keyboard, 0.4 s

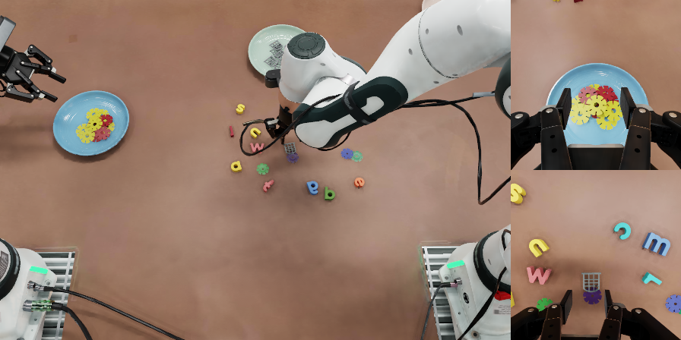R 96 1020 558, 0 100 0, 99 0 15, 44. L -472 920 636, 77 61 -16, -20 0 -98, 53. Camera 1083, 0 91 42, 100 0 0

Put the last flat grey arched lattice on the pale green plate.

R> a1 w1 x1
